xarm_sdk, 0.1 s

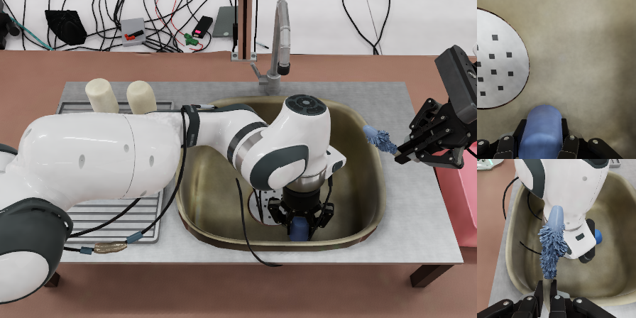R 390 -268 317, -1 57 -82, 100 1 0, 12. L 370 -124 42, -20 -8 -98, -15 -98 11, 44. Camera -1 7 873, 56 1 -83, 2 -100 0
right.set_servo_cartesian([389.9, -267.9, 317.2, -179.8, -34.9, 90.6])
right.set_gripper_position(118)
left.set_servo_cartesian([370.2, -124.4, 42.1, 173.3, 10.3, -10.1])
left.set_gripper_position(419)

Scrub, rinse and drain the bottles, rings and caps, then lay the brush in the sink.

right.set_servo_cartesian([389.9, -267.9, 317.0, -179.8, -34.9, 90.6])
right.set_gripper_position(0)
left.set_servo_cartesian([372.1, -120.9, 68.7, 172.4, 10.2, -9.2])
left.set_gripper_position(37)
